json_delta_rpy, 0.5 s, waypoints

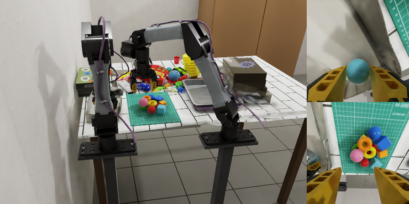R 273 71 105, -1 -1 -100, 9 -100 1, 66. L 238 244 32, -2 0 -100, -64 -76 1, 44. Camera -756 165 603, 87 -12 -48, -13 -99 0

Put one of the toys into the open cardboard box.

{"right": {"position": {"x": 7.9, "y": 9.0, "z": -42.4}, "rotation": {"roll": 1.8, "pitch": -1.6, "yaw": 0.0}, "grip": 0.70}, "left": {"grip": 0.65}}
